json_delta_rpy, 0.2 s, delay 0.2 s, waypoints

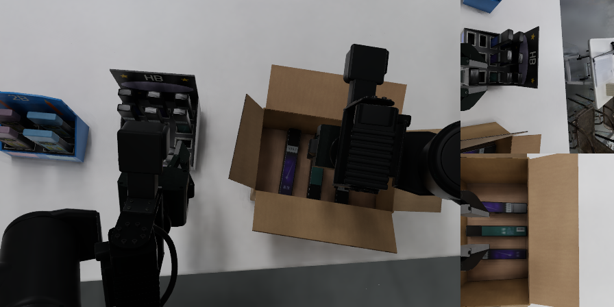R 487 -130 135, 19 -3 -98, -16 -99 0, 35. L 475 110 193, 71 -6 -70, -8 -100 0, 23. Camera 326 28 803, 24 -1 -97, 0 -100 0

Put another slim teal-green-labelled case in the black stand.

{"right": {"position": {"x": -1.4, "y": 0.7, "z": -10.9}, "rotation": {"roll": 0.5, "pitch": 0.0, "yaw": 0.8}, "grip": 0.32}, "left": {"position": {"x": 0.9, "y": -0.8, "z": -12.4}, "rotation": {"roll": 0.0, "pitch": 0.1, "yaw": -0.1}, "grip": 0.09}}
